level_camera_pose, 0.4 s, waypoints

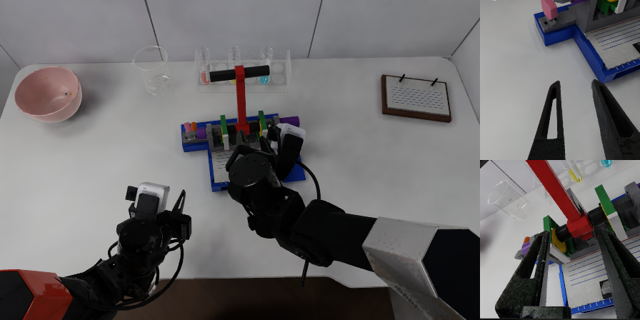R 23 533 319, -13 33 93, 88 47 -4, 38. L -123 590 230, 21 35 91, 97 0 -23, 24. Camera 696, 0 89 46, 100 0 0
R506633330487533593588547496038 L469648307521535591597500477024

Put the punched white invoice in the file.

R504655321488534593599500513038 L469648307522535591597500477024
